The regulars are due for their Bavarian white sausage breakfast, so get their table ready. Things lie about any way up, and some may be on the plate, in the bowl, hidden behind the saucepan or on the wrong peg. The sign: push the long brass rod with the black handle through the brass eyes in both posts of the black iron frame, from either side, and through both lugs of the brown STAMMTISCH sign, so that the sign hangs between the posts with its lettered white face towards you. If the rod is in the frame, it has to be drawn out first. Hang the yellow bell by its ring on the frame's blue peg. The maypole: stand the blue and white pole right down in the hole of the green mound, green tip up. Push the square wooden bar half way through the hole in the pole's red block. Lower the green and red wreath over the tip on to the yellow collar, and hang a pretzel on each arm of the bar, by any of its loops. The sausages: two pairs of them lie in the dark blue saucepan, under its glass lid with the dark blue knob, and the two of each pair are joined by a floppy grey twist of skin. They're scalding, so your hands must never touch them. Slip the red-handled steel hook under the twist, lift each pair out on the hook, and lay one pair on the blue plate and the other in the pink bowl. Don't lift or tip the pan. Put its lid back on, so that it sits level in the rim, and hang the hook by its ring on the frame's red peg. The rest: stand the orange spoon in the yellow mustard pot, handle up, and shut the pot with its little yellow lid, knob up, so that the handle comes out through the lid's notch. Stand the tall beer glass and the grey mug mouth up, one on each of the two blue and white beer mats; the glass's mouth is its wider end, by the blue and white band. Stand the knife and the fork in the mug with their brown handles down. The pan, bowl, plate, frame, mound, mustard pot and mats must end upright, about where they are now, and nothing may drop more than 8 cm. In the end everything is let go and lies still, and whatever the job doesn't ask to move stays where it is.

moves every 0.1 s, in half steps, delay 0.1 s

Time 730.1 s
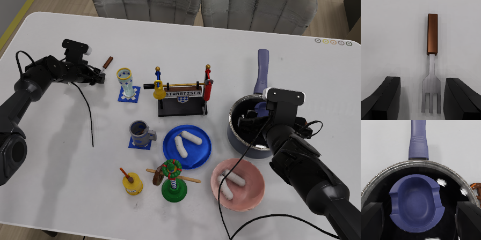C560 R553640335510566574599503484065 L429672393524577559592500462038

R495488482 L514506500
R495490482 L512506498
R496488484 L510504499
R496492488 L504502499
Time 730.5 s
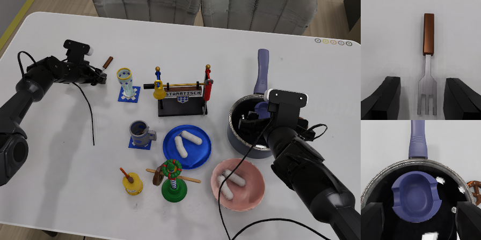C560 R552638333510566574599503484065 L431672393525577559592500461038

R497496492
R495500495
R495502497
R496502499
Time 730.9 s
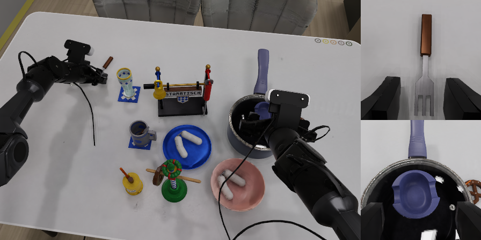C560 R552637332510566574599503484065 L431672393526577559592499461038

R496502499 L498502500500498500462
L498502500500498500462
L498502500500500500478
L500502498500500500484
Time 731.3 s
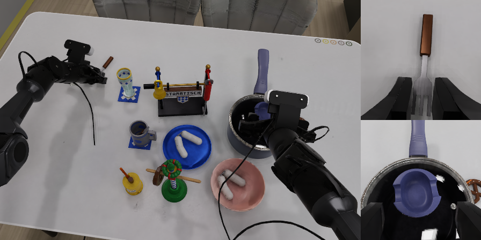C560 R552637332510566574599503484065 L431672393525576559592499461017

L500502498500500500484
L500502498500500500484
hold
hold
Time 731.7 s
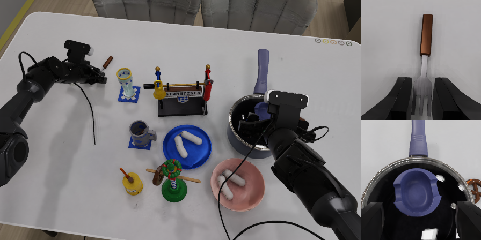C560 R552637331510566574599503484065 L431672393525576560592499462017

hold
hold
R507480503506498497500 L500488498
R513462506512496496500 L500474498
R535454515519492493500 L500464498
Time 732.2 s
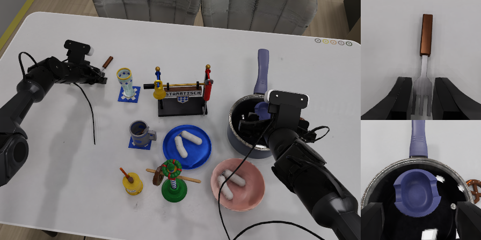C560 R552636331510566575599503484065 L431672393525576559592499462017

R556454526523488493500 L500454502
R552468525519490493500 L499452506
R556482526518488497505 L499458506504496499490
R565492527518486499505 L499464504504494497490
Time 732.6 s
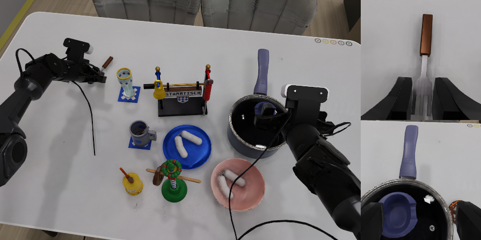C560 R560629335509557582599500490066 L431670391526578557592498461017

R575498529520484501500 L498472502503494495490
R552506523512488502500 L500478500
R553518516510486502500 L501480496499494494490
R561524515511484506500 L503478492499490490490
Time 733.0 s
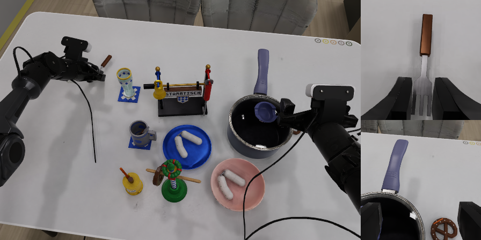C560 R571628338503550587600499497069 L431668391526578557593496463017

R571528516513480506500 L504474487496488486490
R548520511511486508500 L503476492498490488490
R546522507509482507507 L504476489496488486490
R552526507509478505507 L507478481493484483490
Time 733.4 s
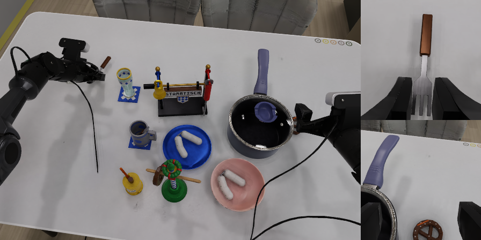C560 R581634339495547588600500506071 L432667388527578556594491468017

R564534507507476505500 L510476474491482481490
R547522505507482507500 L510478482494486485490
R533532505507480507500 L509476480493484483490
R527546504507476507500 L514476474489480479490
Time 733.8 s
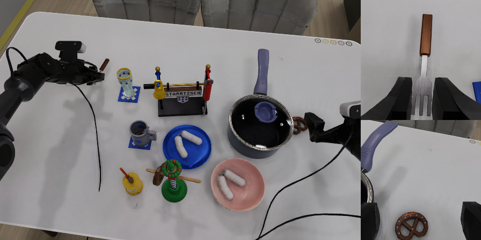C560 R589641339483546587598499520076 L433665384528579554596482477017

R525552504507476507500 L516478471487480480490
R511558504507476507500 L521476467484476476490
R495560505507478507500 L524476460482474472490
R491534507507486507500 L522482470487480478490
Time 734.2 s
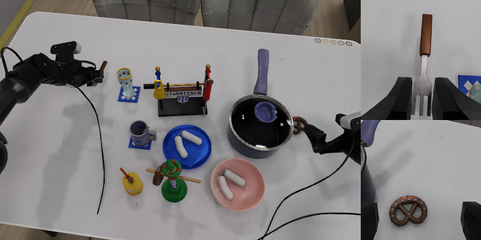C560 R592654338470547583594500534076 L434662379530580552595471490017

R489522508507490507500 L522480469484478476490
R490516512509492509500 L525480464482476474490
R490510512509494509500 L528478455478470471490
R491502509507496509500 L529478453475470469490
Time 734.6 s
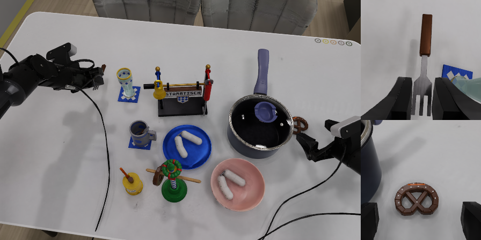C560 R589662337463548579591500542076 L437659373533580550591459507017

R496490511507500509500 L530478455473468468490
R498482510509502509500 L532480455473468468490
R498480510510502511500 L532482455473468470490
R498478510510502511500 L531482453473470470490
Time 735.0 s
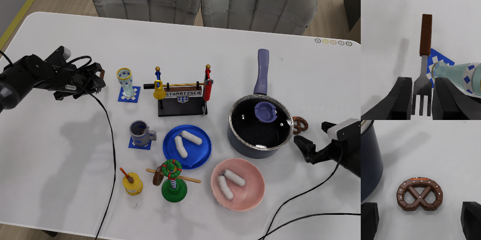C560 R589664337462549579590499544076 L441654366536581547580447529017

R498478512508504511500 L531482453471470470490
R500478512508504511500 L533484453471470470490
R501482510507504509500 L534484455469468470490
R501486506505502507500 L536486454469468470490
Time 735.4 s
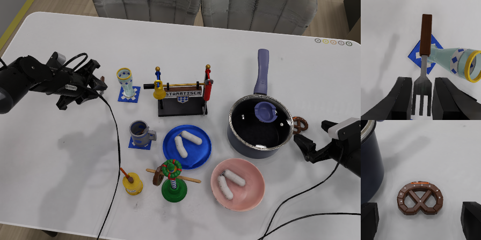C560 R588663338461546580590500544076 L445649360540580544565441549017

R501492504 L536486454469468468490
L536488454469468468490
L534488457469468470490
L536490456467468470490
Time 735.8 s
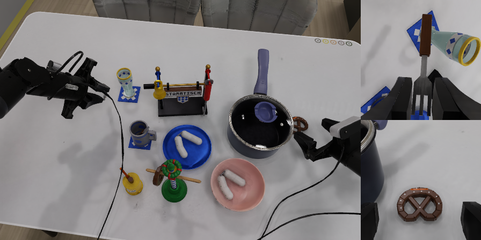C560 R588661339460544581590501544076 L449645354544579542544440567017

L536490456467470470490
L536490458467470468490
L537490460467470468490
L537490460465468469490
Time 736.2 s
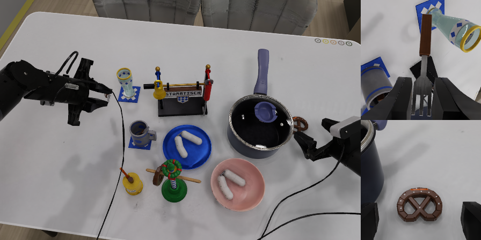C560 R588661339460544581590502543076 L453640348548578541521444580017

L537488462467468468490
L537484462467470468490
L537484464469470468490
L536484468469468468490
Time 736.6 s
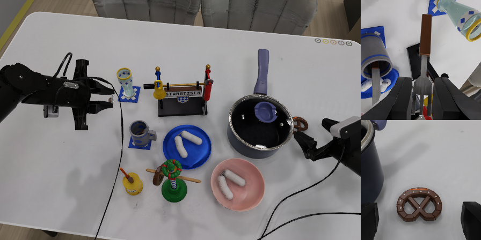C560 R588661339460544581590502543076 L457635344552575541497453588017

L536486468469468468490
L536486472469468468490
L537488474469468466490
L537490476469468466490
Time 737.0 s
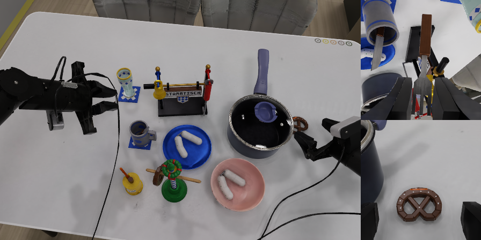C560 R588661339460544581590502543076 L461629339555572543475466590017

L535496479469468466490
L536498481469470466490
L534504483471472470490
L532508485472476472490
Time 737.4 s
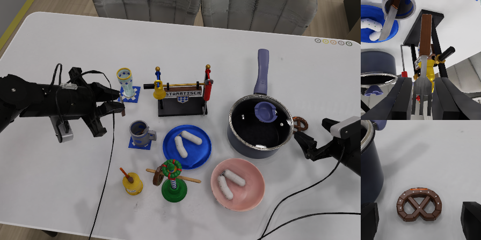C560 R588661339460544581590502543076 L465625335559567545454481587017

L529514488474480477490
L525518490477484479490
L519526493482490487490
L514534496486496490490
